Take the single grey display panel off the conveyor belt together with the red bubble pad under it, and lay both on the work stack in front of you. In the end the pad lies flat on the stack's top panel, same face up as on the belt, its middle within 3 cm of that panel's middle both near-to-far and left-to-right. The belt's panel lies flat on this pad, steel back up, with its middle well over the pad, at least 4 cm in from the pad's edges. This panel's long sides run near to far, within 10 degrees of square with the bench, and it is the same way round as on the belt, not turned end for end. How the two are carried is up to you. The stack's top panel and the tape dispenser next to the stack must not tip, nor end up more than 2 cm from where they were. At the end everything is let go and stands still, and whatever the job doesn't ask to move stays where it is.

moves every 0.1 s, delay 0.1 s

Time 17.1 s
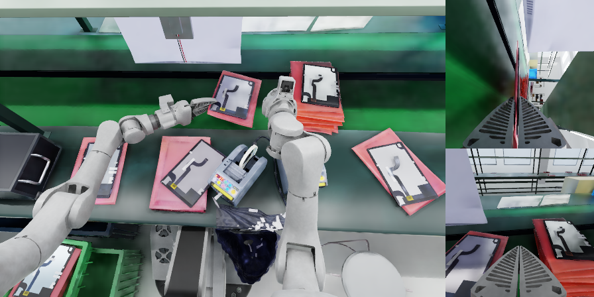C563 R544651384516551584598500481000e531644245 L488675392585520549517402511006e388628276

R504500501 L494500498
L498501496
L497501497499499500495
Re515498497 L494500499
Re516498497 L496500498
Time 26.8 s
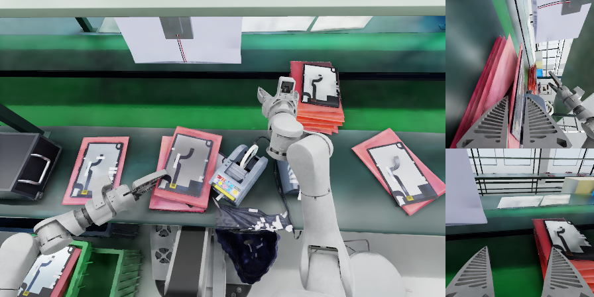C563 R545651384516551585598500481119e544641242 L444678314576528558526404513031e365620189

L501506497487499507500
L495504495492500504500
L489502492
L486503489
L488502488
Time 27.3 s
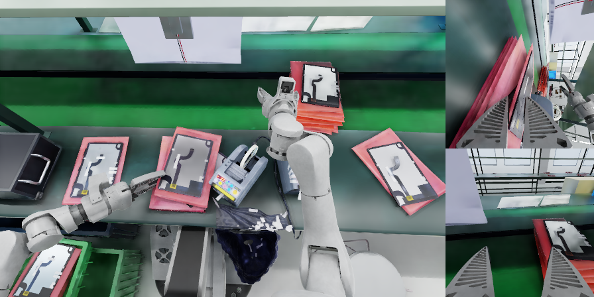C563 R545651384516551585598500481119e544641242 L441679312573541554532409525031e363617188

L488502488
L487503488
L487503488
L487503487
L487498487
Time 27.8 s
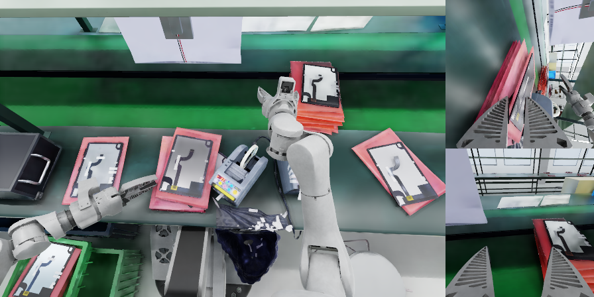C563 R545651384516551585598500481119e544641242 L435678308573540554532409525031e361613185

L487494488
L486481486
L484471484
L484471482
L485474482
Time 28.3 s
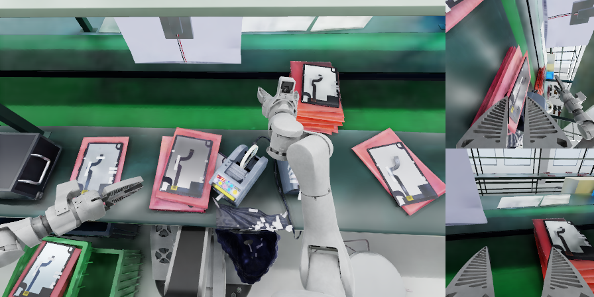C563 R545651384516551585598500481119e544641242 L426668303573540555531408525031e359605180

L492487487e492477493
L500499492e495487498
L500502498
L499502499
L499502500
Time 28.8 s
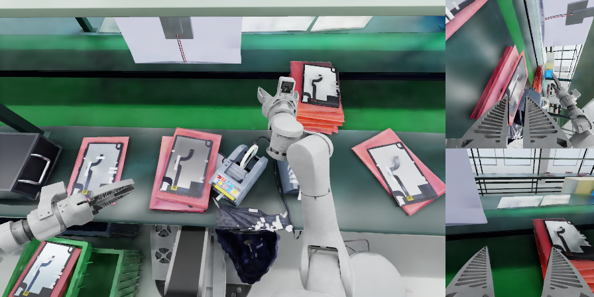C563 R545651384516551585598500481119e544641242 L423663299574541554532409526031e356597178

L499502500
L499502500
hold
hold
hold
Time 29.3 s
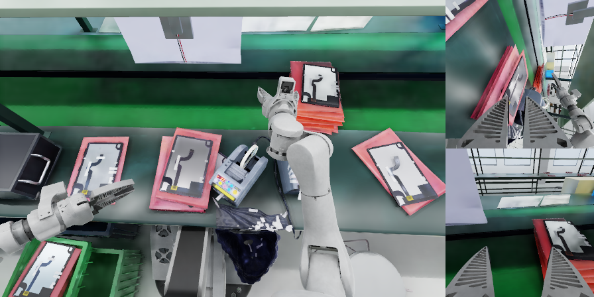C563 R545651384516551585598500481119e544641242 L423663299574541554532409526031e356597178

hold
hold
hold
hold
hold
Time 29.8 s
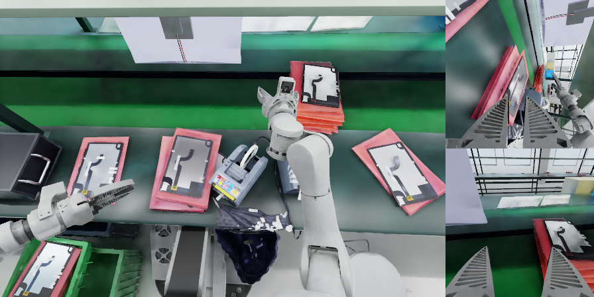C563 R545651384516551585598500481119e544641242 L423663299574541554532409526031e356597178

done
